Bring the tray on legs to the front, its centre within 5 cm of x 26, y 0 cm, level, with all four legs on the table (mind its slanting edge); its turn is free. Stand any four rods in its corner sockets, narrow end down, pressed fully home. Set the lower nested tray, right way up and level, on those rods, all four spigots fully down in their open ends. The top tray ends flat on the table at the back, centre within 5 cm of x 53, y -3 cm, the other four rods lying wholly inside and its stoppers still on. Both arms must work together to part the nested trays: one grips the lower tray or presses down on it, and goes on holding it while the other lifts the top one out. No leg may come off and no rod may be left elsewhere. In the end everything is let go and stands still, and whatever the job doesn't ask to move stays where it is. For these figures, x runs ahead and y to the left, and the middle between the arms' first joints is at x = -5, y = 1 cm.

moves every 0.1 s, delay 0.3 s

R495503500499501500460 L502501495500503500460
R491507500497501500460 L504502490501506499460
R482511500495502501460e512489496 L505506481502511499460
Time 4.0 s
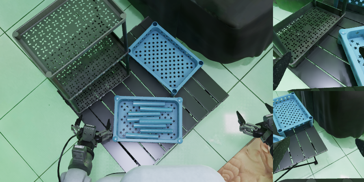C576 R597769304478558579596500526101e588730158 L462808303513560579599498485101e437730159

R477514501494503501466e516488496 L506509474502514499474
R471517498493501501478 L505511471501514500486
R471515499493502501489 L505509471501514499495
R473514501494503501500e522494503 L506509472501515499500e473483506
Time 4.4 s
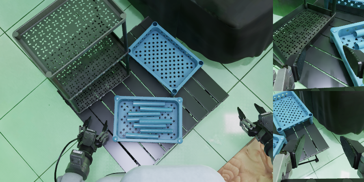C576 R594773304482562576597502522054e589729158 L465808298523557579596497473055e432726159

R472513502495502502500e554477506 L505510472502515500500
R471518497492501501500 L506510474502514499500
R472518496492501501500 L506512474501514499500
R471517497493501501500 L506515479501512499500
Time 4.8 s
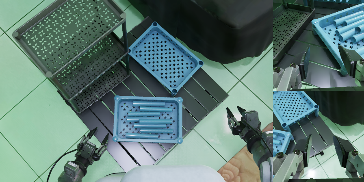C576 R584779304485569571599504517038e596727159 L469811287541554574588497453046e421719160

R472516499493502501500e542500534 L506518484501511499500
R471515500493501501500e536507538 L506521491501510499500
R472515501494501501500 L504523496501509500500
R473515501494502501500 L504526500501507500500
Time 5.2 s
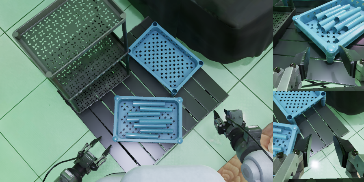C576 R575787303488577563599507511038e616722169 L473816279555551566578497437046e415718163

R474516500494502501500e512521537 L504528503501506500500
R475516501494502501500e508522537 L503517502500503500500
R475517501493503500500 L501506501
R475516502494503500500
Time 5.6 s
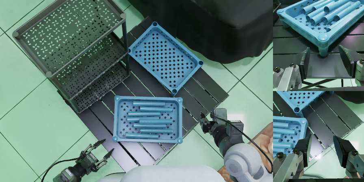C576 R566793302489582556599508507038e625727181 L475823277562550560570498429046e413723169

R473515502494502502500e491526530
R478518501494502501500e493521529
R482519503495502500500
R485521502495502501500
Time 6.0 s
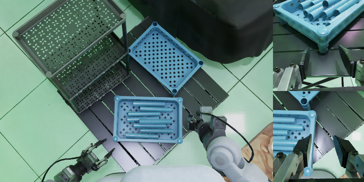C576 R555800301491588548600509501038e622739195 L475828278564550559569498427046e413727171

R491519502497502501500e503505520
R495516501498501500500e512498523
R499513501
R500511501499500499500
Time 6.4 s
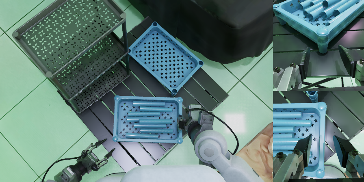C576 R547808301492591541599511497038e618747202 L475828278564550559569498427046e413727171

R501510501e512495517
R499508501499501500500e517492521
R502507502
R501506501
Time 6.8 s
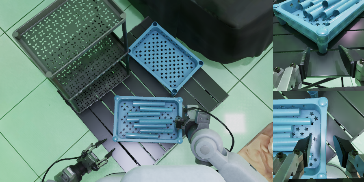C576 R547813301493591540599510496038e620746207 L475828278564550559569498427046e413727171

R501506501e511493515
R500506501e513492518
R501504502
R500502500
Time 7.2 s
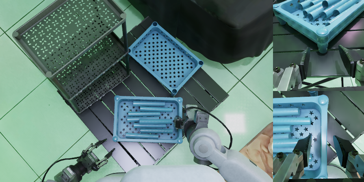C576 R546816301493592539599510495038e624744213 L475828278564550559569498427046e413727171

hold
hold
hold
R500506499 L504502503
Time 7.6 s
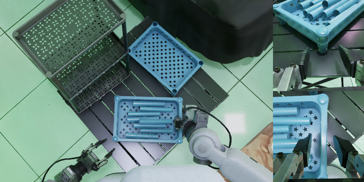C576 R547817302493592539599510495038e627743217 L475828278564550559569498427046e413727171

R500512499 L508505507
R501516497 L509506508
R500515496e505496508 L508506507
R499513496e506496510 L507506506
R501509500 L505504505
R501505500 L502502504
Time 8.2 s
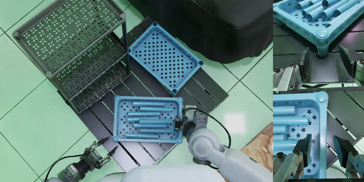C576 R547821302493592540599510495038e627742218 L478830280564550558568498427046e415730172

R501504499 L502502503
R500505499 L503503503
R500507499e503498505 L504503503
R500507499e503498506 L503503504
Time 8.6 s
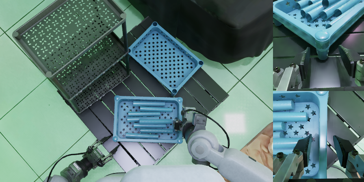C576 R547824301493592539599510495038e628742220 L480831282564550558568497427046e416732173

R501505500 L502502503
R500503500499500500462 L501501502501500500460
R500501500499500500462 L500501501501500500460
R500499501500500500474 L500500501500500500467
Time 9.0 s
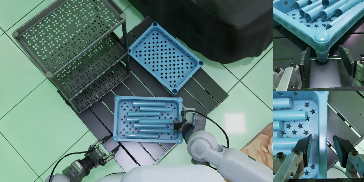C576 R547826301493592539599510495038e629741221 L481832283564550558568497427046e417733174

R500499501500500500488 L500500500500500500477
R500499501500500500488 L500500500500500500477
R500499500500500500488 L500500500500500500477
hold
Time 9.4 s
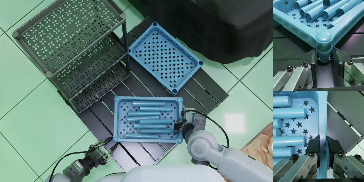C576 R547827301493592538599510495012e629741221 L482833283564550559568498427024e417734175

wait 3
R500495500
R500490500
R499480501
R499472502
R498464503
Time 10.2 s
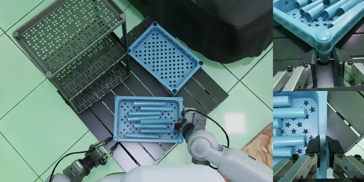C576 R547827301493592538599509495012e629741221 L482833283564550559568498427024e417734175

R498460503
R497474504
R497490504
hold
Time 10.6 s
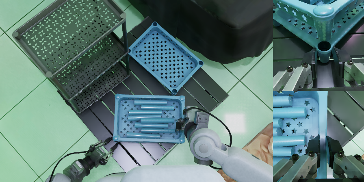C576 R547815300494593537599509495012e630739222 L482833283564550558568498427024e417734175

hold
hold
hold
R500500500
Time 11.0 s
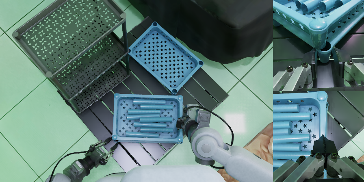C576 R547811301493592538599510495000e631739223 L482833283564550558568498427024e417734175

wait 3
R500500500500500500538
R500500500500500500538
R500500500500500500529
R500500500500500500511
hold
hold
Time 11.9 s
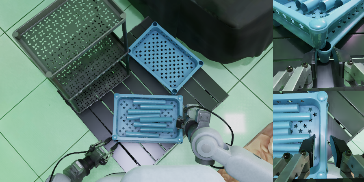C576 R547811301493592538599510495031e631739223 L482833283564550559568498427024e417734175

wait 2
R500508501
R499515502
R500523501
R500527501
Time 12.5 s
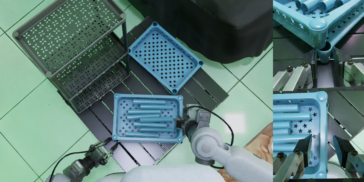C576 R547811301493592539599510496037e631739223 L482833283564550559568498427024e417734175

R501525500
R500522499
R500513499500501500462
R500506499500501500462e501499504
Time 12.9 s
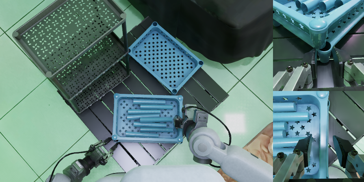C576 R546819302493592539599510496037e630740223 L482833283564550559568498427024e417734175

R500502498499500500475e502498504
R501502499499500500488
R501502499500500500488
R501502499500500500488
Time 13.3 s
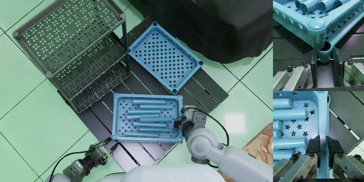C576 R546823303493592539599510495012e629741223 L482833283564550559568498427024e417734175

R501495499
R502488498
R500471500
R499459501
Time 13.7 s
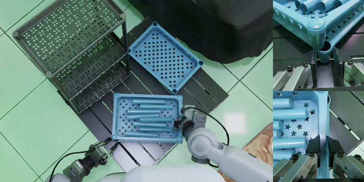C576 R546823302493592539599510495012e629741223 L482833283564550559568498427024e417734175

R497470504
R498488505
hold
hold
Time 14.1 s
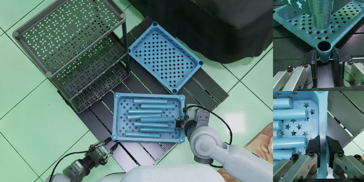C576 R547812302493592538599510495012e631739224 L482833283564550559568498427024e417734175

hold
R503499503500499500490 L498496498
R506499505500497500490 L495492495
R513499511500494500490 L491489490
R519500514500492500490 L488488485
R525500518501491499490e525467515 L485492481
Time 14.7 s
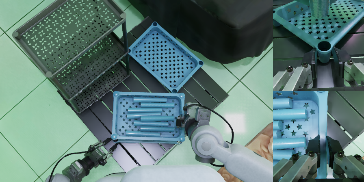C576 R547811302492592538599510497012e632737225 L481832282564550558568498427024e417733174

R525500518501491499490e524465517 L484495479500499500490
R526500519501490499490 L483497477
R524501517500490500490 L483497477
R526501518500491499490 L482498477
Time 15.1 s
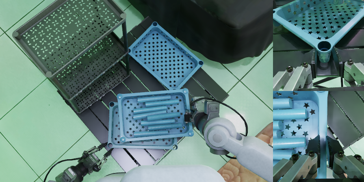C576 R553811308487592537599511509012e640728228 L475829276564550559569498427024e414726171

R526500519500491499490e512472512 L482498477500499500490
R526500519500491499490e511472513 L483498476
R528501519501490499490 L482498477499499500490
R525502518500490499490 L482498477
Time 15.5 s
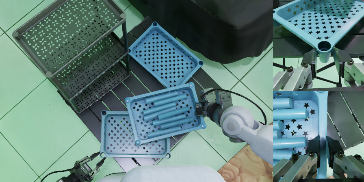C576 R561811314482592535597511523012e645718232 L469828268563550559569498428024e412720168

R526503518500491499490 L482498477500499501490e503487490
R524503520500492500490e503487511 L480496482e502488491
R526504519500492499490e503487513 L478495487
R526504520500491499490 L476490495499500501490
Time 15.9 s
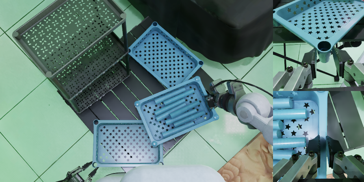C576 R570811321477592532592510538012e649709236 L462827258562551560570498429024e410714165

R525505519500492500490 L476486498
R524506521500493500490 L478483500499501501490e494483498
R522506521500492500490 L478483500499501501490e498484495
R521506521500492500490e497498518 L476483501499500502490
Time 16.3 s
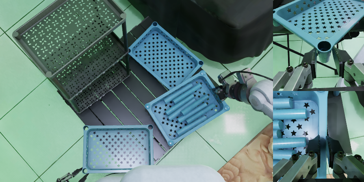C576 R579812329472592528585510552012e649705240 L451825253560552560571498430024e408708163

R522507521500493499490e497498520 L477483501
R523507522500493499490 L478483500499500501490
R521507521500492500490 L478483500498500501490e500485496
R522507521500492500490 L478483500498501502490e503487493
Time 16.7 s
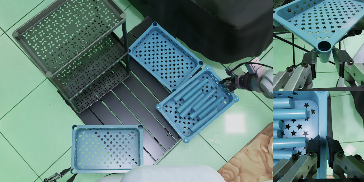C576 R587814337469592524577510563012e648705246 L441818252559555559571498430024e406700162

R522507521500493500490 L476483502
R523507522500493500490 L476483501500500501490
R523508521500493500490 L477484500499501502490
R520511518500495499490 L476484499e505492493
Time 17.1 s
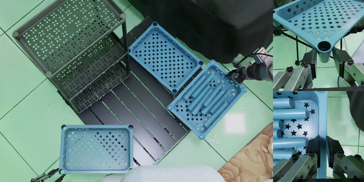C576 R594817346466592520568510572012e645707254 L432812252558558557571497430024e404694162

R517515514500496499490 L477483500498500501490e509496490
R511521509 L474484502499499502490
R509525506 L475483502499500502490
R505526502 L476484500
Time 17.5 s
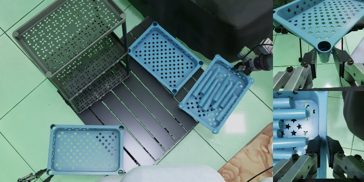C576 R601821353464592516561510579012e641710262 L422806251558560555571497429024e403689162

R502527499 L476485500499500502490e506498494
R501517499 L486491500e511507490
R502507498 L486491503500500501490
R502503498 L486490502500500501490
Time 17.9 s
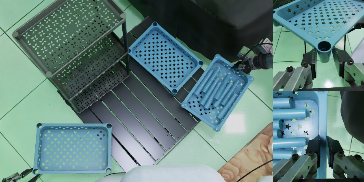C576 R603829357464592516560509580012e636714267 L412799251556562554571497430024e403685161

R502502498 L484490501e504502496
R502502498 L492495498e508507494
R502502498 L492495502500500501490
R502502498 L493494501
